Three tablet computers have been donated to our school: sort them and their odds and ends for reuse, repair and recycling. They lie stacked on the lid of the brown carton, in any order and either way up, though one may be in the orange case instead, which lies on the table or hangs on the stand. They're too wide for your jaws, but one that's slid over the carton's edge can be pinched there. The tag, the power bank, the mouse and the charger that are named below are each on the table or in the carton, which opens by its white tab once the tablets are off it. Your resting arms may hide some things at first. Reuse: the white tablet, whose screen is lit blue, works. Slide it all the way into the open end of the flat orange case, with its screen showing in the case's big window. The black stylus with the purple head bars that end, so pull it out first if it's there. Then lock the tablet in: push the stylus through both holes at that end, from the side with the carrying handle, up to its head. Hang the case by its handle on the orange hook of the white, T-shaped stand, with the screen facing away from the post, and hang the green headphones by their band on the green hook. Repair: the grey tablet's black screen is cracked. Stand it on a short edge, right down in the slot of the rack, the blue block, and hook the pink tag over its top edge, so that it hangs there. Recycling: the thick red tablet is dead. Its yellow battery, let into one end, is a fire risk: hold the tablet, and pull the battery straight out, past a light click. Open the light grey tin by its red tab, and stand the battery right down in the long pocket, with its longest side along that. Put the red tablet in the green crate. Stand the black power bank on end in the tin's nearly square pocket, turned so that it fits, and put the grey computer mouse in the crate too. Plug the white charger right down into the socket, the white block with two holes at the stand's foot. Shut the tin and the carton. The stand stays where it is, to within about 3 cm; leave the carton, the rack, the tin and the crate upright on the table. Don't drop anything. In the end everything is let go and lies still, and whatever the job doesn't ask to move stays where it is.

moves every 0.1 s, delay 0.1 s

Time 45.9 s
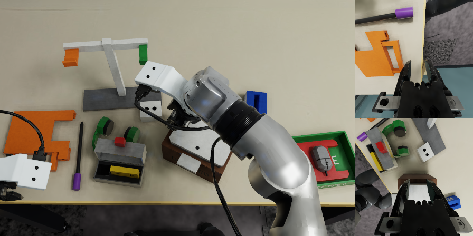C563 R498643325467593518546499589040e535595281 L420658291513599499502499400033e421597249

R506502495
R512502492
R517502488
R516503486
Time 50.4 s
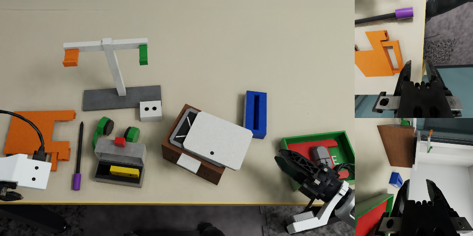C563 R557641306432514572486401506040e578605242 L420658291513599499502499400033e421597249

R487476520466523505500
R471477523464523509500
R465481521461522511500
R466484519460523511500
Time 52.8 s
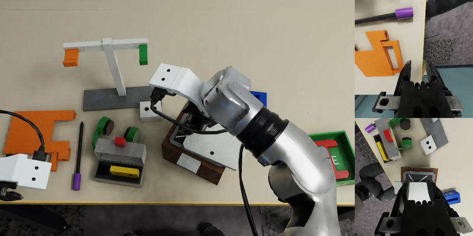C563 R505639320465592515542502591040e542598281 L420658291513599499502499400033e421597249

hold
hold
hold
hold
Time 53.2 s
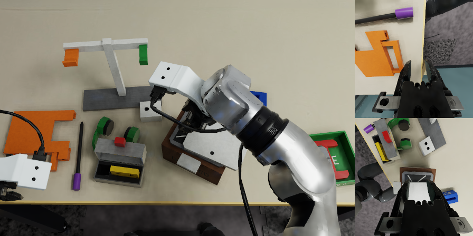C563 R505638321465592516542501591040e542598281 L420658291513599499502499400033e421597249

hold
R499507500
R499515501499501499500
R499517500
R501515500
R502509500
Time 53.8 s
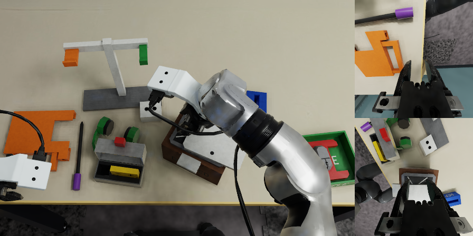C563 R505643321466593515543501590040e541599281 L420658291513599499502499400033e421597249

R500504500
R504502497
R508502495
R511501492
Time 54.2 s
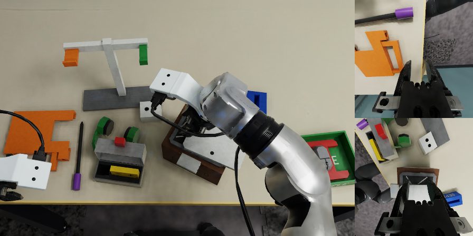C563 R506644321466593516543501590040e543601280 L420658291513599499502499400033e421597249

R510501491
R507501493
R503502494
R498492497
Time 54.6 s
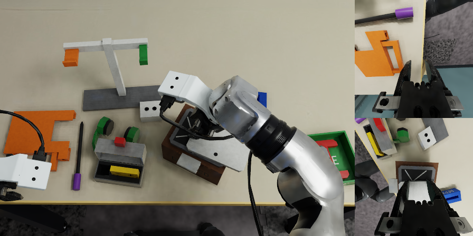C563 R509643320466593517543499591040e546600279 L420658291513599499502499400033e421597249

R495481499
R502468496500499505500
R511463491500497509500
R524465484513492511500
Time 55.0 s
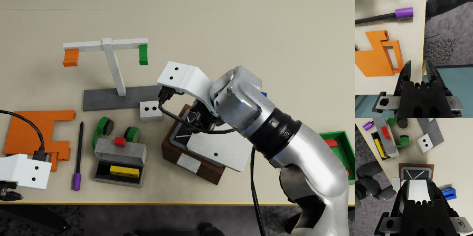C563 R511634320463591518543500590040e551597277 L420658291513599499502499400033e421597249

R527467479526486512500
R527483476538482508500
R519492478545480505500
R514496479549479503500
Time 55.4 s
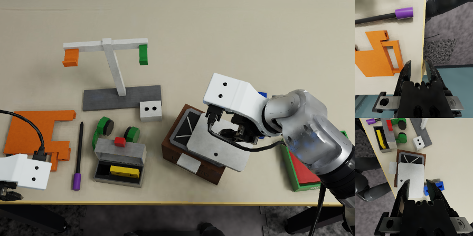C563 R526631313453578541532472591040e570600261 L420658291513599499502499400033e421597249

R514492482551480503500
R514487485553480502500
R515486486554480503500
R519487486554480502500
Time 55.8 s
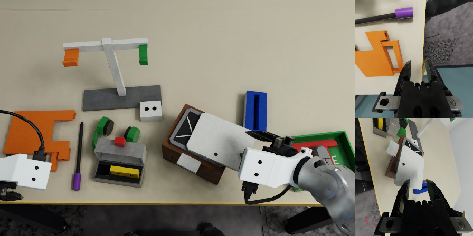C563 R534634307441547566518429568040e579606238 L420658291513599499502499400033e421597249

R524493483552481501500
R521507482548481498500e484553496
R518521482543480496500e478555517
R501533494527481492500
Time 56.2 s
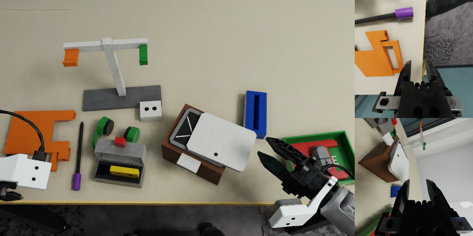C563 R541631305426497567512401510040e576618234 L420658291513599499502499400033e421597249

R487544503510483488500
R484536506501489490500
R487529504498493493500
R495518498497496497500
